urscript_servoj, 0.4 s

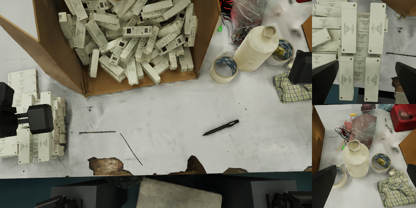R joints -1 68 73 -43 -1 0, 350 -316 297, 79 -1 -62, -2 -100 -1, 86. L joints 17 73 74 -77 3 11, 233 374 200, 23 2 -97, 11 -99 0, 72. Camera 113 55 769, 27 -1 -96, -3 -100 0
servoj([-0.0210, 1.1927, 1.2770, -0.7493, -0.0139, 0.0055]) # right
rq_move(0) # right
servoj([0.2989, 1.2812, 1.2859, -1.3510, 0.0466, 0.1836]) # left
rq_move(41) # left

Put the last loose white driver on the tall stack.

servoj([0.3702, 1.2312, 1.3336, -1.4524, 0.0625, 0.2536]) # left
rq_move(26) # left
